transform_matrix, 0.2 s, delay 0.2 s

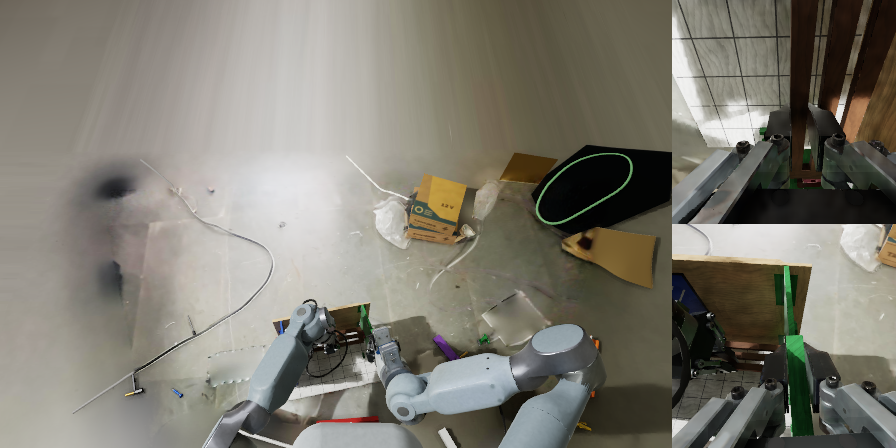R 434 -69 252, 70 19 -69, 31 -95 4, 13. L 446 34 71, 5 -26 -96, 98 20 -1, 12. Camera 41 14 1564, 50 2 -87, 1 -100 -2
right matrix: 0.649 0.305 0.697 0.434 0.240 -0.951 0.193 -0.069 0.722 0.042 -0.690 0.252; gripper: 0.013
left matrix: -0.193 0.980 0.047 0.446 0.944 0.199 -0.264 0.034 -0.268 -0.006 -0.963 0.071; gripper: 0.012

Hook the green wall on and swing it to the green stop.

right matrix: 0.667 0.227 0.710 0.432 0.181 -0.973 0.141 -0.058 0.723 0.035 -0.690 0.251; gripper: 0.000
left matrix: -0.193 0.980 0.047 0.446 0.944 0.198 -0.264 0.034 -0.268 -0.007 -0.963 0.071; gripper: 0.000
